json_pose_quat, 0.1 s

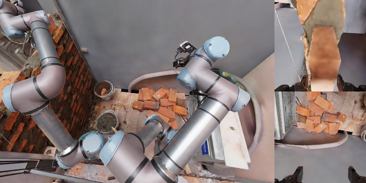R 372 -292 1044, 50 -1 -87, -1 100 -1, 88. L 767 638 1070, 66 -7 -75, 10 99 0, 60. Camera -108 -19 1615, 49 0 -87, -2 -100 -1
{"right": {"position": [0.372, -0.292, 1.044], "rotation": [0.257, -0.006, 0.966, -0.006], "gripper": 0.088}, "left": {"position": [0.767, 0.638, 1.070], "rotation": [0.352, 0.046, 0.935, -0.019], "gripper": 0.060}}

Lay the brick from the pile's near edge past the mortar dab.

{"left": {"position": [0.752, 0.640, 1.091], "rotation": [0.356, 0.046, 0.933, -0.020], "gripper": 0.087}}
